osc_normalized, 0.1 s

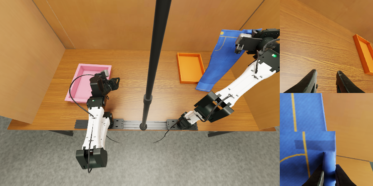R 316 -470 518, 99 -8 -14, 15 11 98, 12. L 248 193 216, 83 -41 -37, -13 -79 59, 25. Camera -177 48 854, 46 -1 -89, 1 -100 2

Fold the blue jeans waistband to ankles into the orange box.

[0.000, 0.000, 0.000, 0.000, 0.000, 0.000, 1.00, 0.000, 0.000, 0.000, 0.000, 0.000, 0.000, 0.45]
